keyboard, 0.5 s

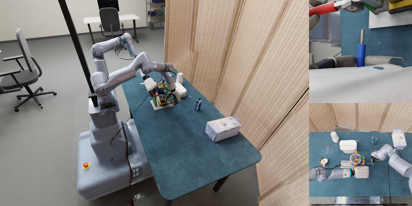R 91 747 878, -73 68 7, 68 70 24, 12, tips -6 111 103, -24 127 132, -28 82 82, -48 88 81, -64 89 70. L -20 713 934, 26 96 6, 27 -1 -96, 13, tips -17 110 100, -2 125 133, 8 89 66, 27 85 67, 45 85 61. Camera 873, -1 65 76, 100 1 0

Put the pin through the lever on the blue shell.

R> x12 L> d2 f2 w2 x13
